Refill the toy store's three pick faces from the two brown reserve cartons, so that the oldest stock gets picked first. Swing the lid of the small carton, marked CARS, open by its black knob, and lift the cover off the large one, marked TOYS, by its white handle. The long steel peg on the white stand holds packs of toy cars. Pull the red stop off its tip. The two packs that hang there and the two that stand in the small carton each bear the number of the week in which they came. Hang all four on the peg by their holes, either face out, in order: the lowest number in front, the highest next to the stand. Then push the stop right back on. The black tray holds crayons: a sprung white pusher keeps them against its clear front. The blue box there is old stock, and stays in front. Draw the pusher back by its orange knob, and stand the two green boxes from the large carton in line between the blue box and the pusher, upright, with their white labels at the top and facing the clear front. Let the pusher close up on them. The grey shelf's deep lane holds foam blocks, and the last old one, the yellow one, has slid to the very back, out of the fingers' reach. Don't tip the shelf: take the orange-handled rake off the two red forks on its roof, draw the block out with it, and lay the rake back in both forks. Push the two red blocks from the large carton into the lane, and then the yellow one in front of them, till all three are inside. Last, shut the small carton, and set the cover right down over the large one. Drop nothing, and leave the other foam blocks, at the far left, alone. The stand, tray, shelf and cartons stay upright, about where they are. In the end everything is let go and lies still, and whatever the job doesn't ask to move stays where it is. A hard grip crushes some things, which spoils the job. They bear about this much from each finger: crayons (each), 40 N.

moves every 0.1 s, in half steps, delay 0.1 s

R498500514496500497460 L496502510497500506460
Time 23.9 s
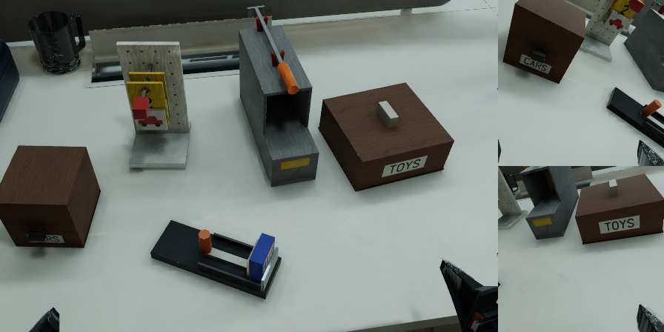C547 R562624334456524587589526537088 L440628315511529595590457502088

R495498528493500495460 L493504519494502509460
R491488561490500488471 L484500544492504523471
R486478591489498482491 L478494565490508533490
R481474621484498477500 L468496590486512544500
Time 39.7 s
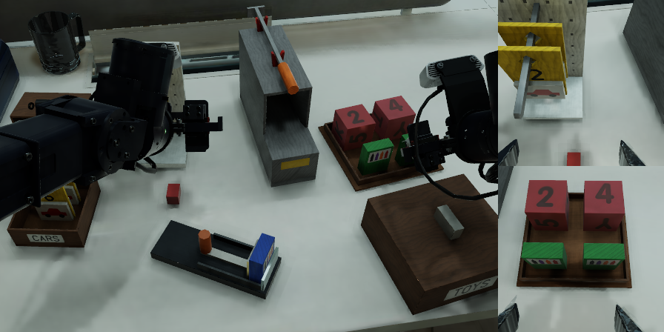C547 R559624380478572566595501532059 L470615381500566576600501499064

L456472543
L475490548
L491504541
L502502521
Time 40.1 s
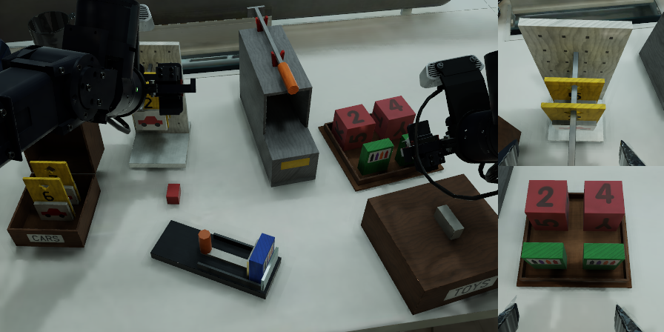C547 R559624380478572566595501532059 L463609389499566575600501501064

L501500506
hold
hold
hold
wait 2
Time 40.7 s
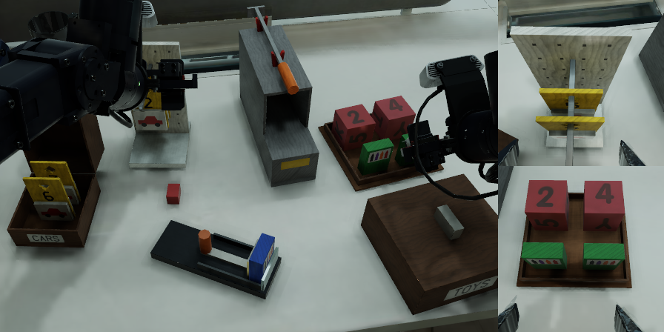C547 R559624380478572566595501532059 L463610391499567574600501500064

hold
hold
L502510513
L500524524502502500500
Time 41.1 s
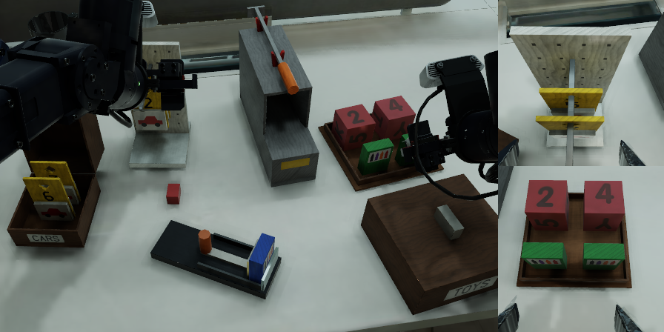C547 R559624380478572566595501532059 L463610391499567574600502499064

L499532530
L500530533
L500516522
L502502511
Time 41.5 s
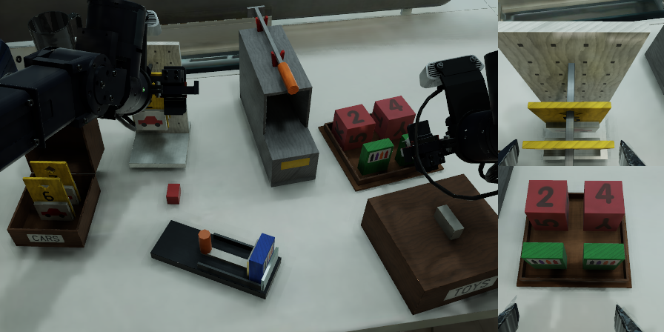C547 R559624380478572566595501532059 L463616396499567574600502499064

L501492504
L502494502
L502496502
hold
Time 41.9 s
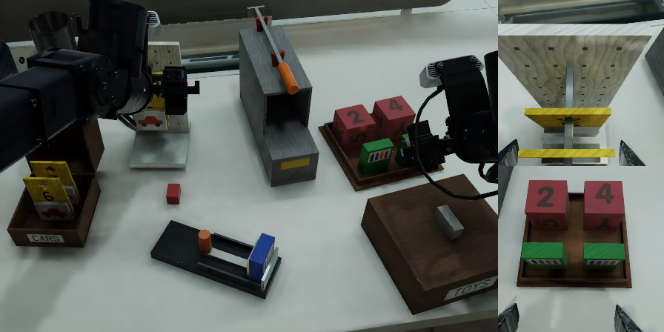C547 R559624380478572566595501532059 L463616397500567574600502499064

hold
hold
L500498500500500500460
L500500500500500500460
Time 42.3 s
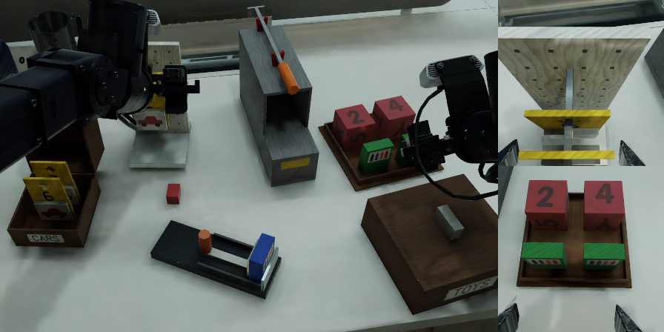C547 R559624380478572566595501532059 L463616397500566575600502499057

L501500484500498500460
L500498467500498500460
L499500447498498500460
L501500437498498500460
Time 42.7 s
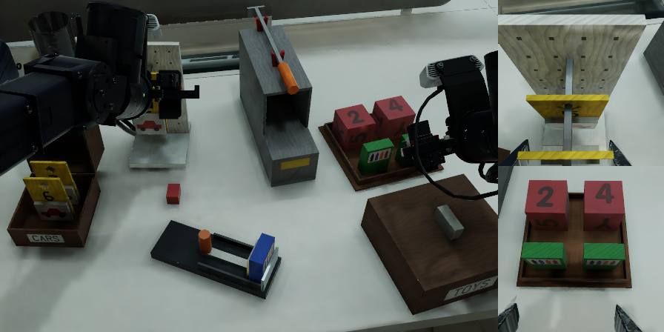C547 R559624380478572566595501532059 L463616393500566575600502498050

L500500431
L500500431
L518502446
L535498463
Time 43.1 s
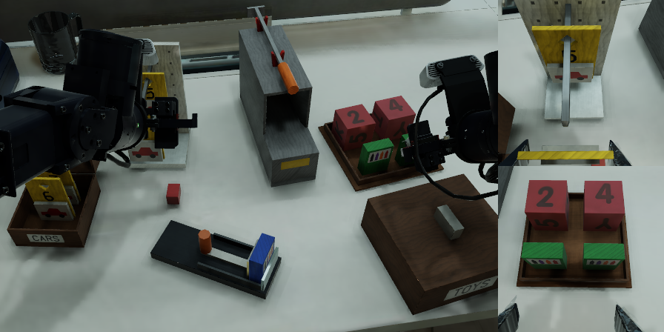C547 R559624380478572566595501532059 L464616380500567574600502498050

L579502479
L607504490
L631512494
L629520494
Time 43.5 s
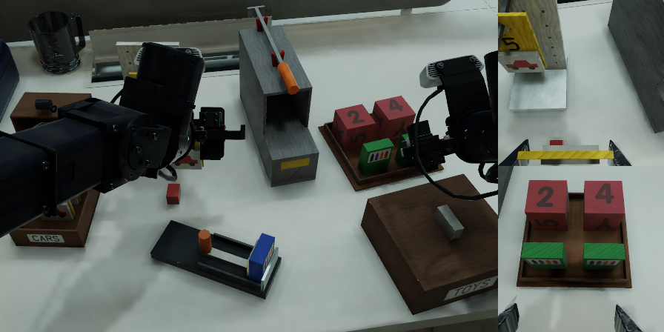C547 R559624380478572566595501532059 L481616377501566575600502497050

L598536495498494500490
L567550498498492498490
L528568501500492500490
L505576505502494500490
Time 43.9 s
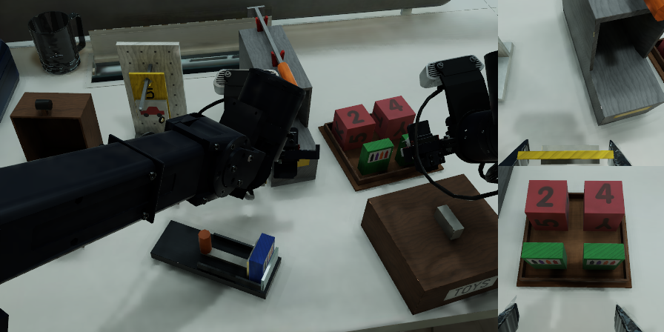C547 R559624380478572566595501532059 L500624375501567574600502497050

L497562506
L495544505
L495518505
L495506503
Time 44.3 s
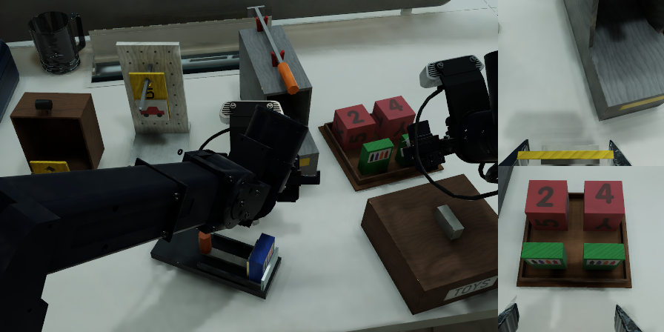C547 R559624380478572566595501532059 L501634376500567574600502498050

L494504501
L494504499
L494504499
L494504499
L496502501
L496502501
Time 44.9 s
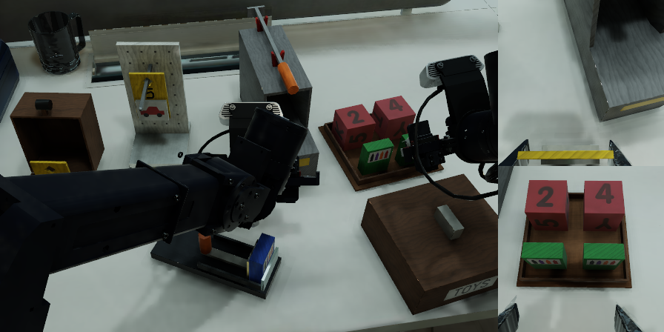C547 R559624380478572566595501532059 L501635376500567575600502498050

hold
hold
hold
hold
L500500500500500500516
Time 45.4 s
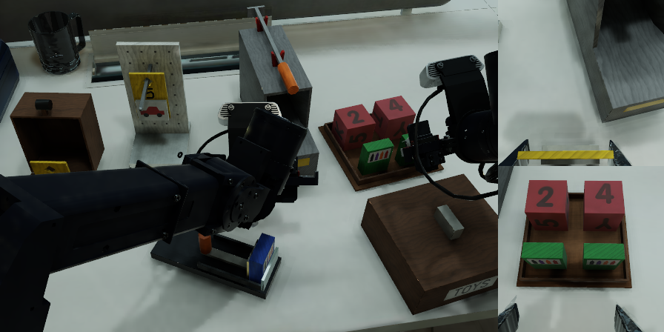C547 R559624380478572566595501532059 L500635376499566575600502499050

L500500500500500500516
L500482498500500500513
L500464498
L496422497
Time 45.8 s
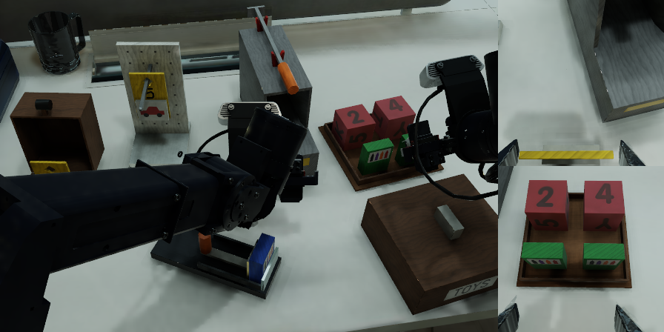C547 R559624380478572566595501532059 L500634376499567574600503499064

L494384499
L469386501
L445412503
L403454509
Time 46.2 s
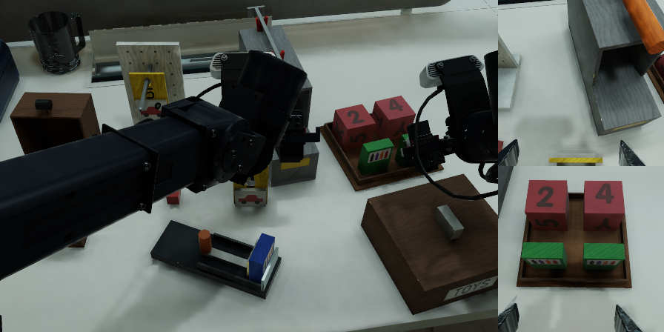C547 R559624380478572566595501532059 L497615377499565576600501500064

L380474515
L372484526499504504500
L378486536502506502500
L415486554502508500500
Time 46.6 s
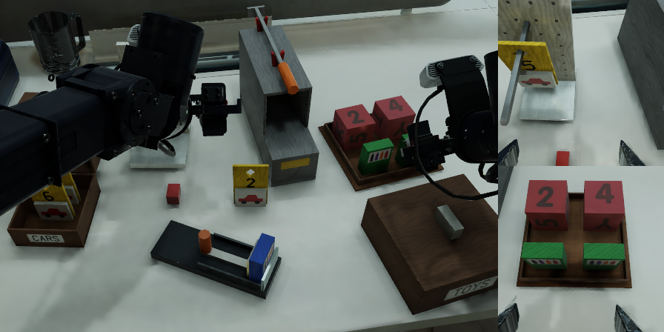C547 R559624380478572566595501532059 L473611382496567574600502503064

L448486574502508500500
L486492567500508500500
L502504549496508499500
L508502522496506499500
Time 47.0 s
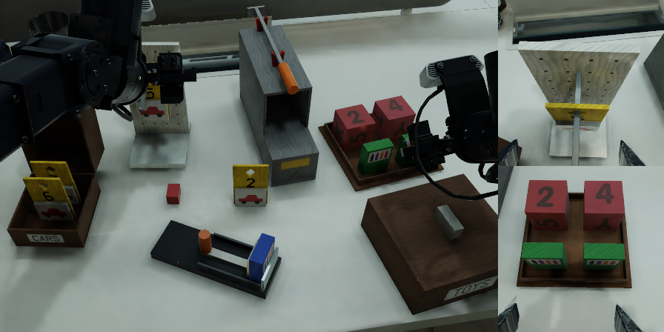C547 R559624380478572566595501532059 L462609394497566575600502502064

L507500505
L504498499
L506498499
L506498499
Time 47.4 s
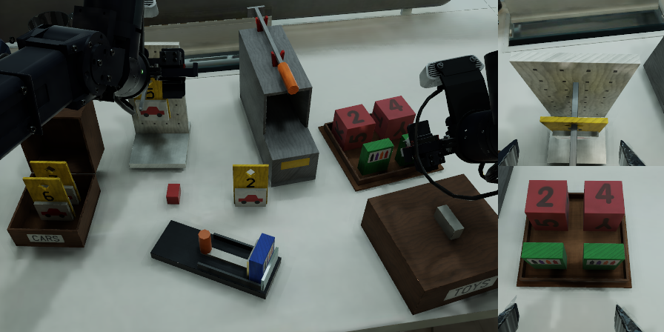C547 R559624380478572566595501532059 L462609396497566575600502501064

L506498499
L504498499
hold
hold
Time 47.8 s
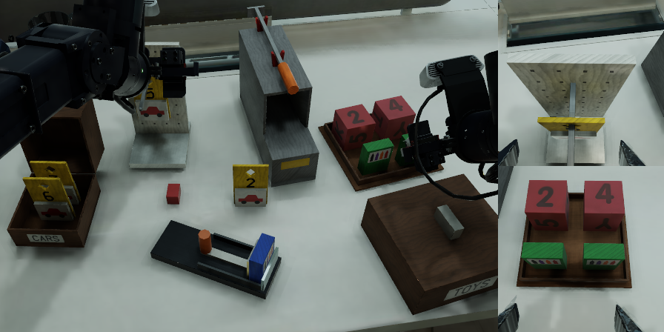C547 R559624380478572566595501532059 L463609396499566575600502500064

hold
hold
L500512512
L500526524
L498534532
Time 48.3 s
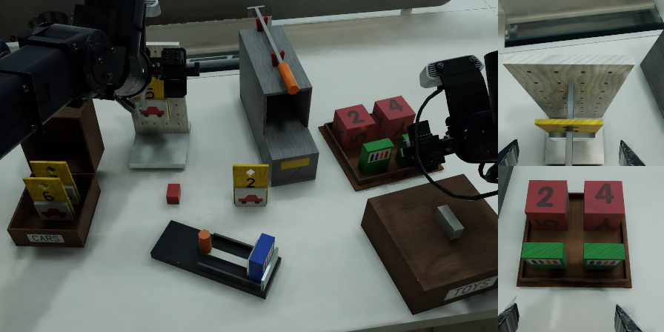C547 R559624380478572566595501532059 L463610397499567574600502500064

L498532532
L500514522
L500502510
L499494504
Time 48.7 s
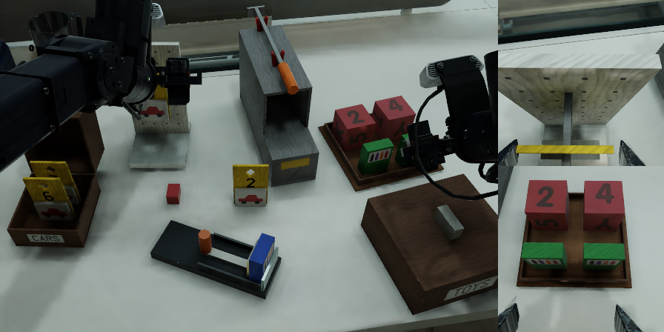C547 R559624380478572566595501532059 L463616401499568574600502500064

L499494504
L499496504
L499494504
L500496502
hold
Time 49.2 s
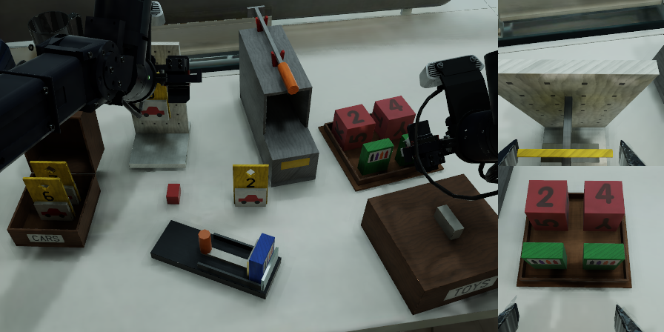C547 R559624380478572566595501532059 L463616402499567574600502500064

hold
hold
L500502500500502500460
L500500500500502500460
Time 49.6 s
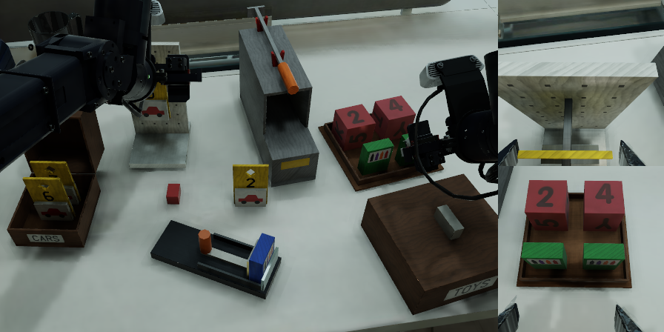C547 R559624380478572566595501532059 L463615402499567575600502499057

L498500486500500500460
L501498470500500500460
L501500449498500502460
L501500437498498502460
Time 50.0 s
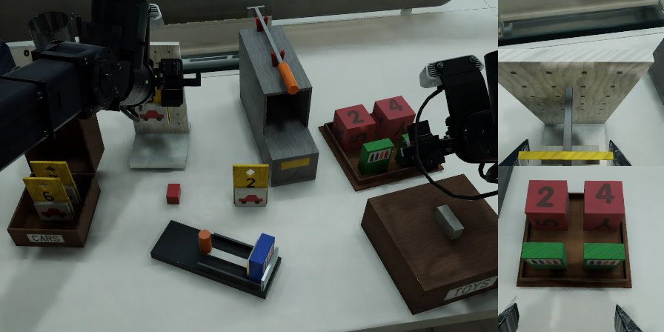C547 R559624380478572566595501532059 L463615399500566575600502499050

L500500433
L499500435
L499500435
L499500435
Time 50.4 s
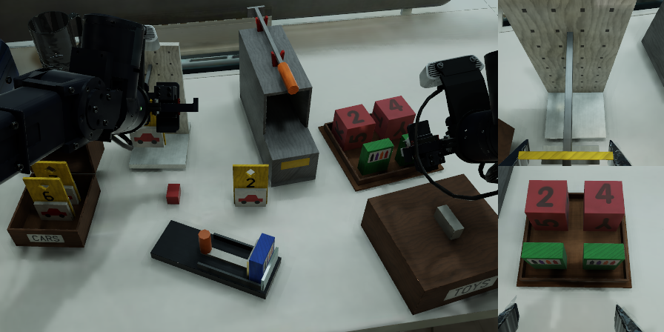C547 R559624380478572566595501532059 L463616386499567574600503498050

L512502457
L523498482
L550502517
L566508540
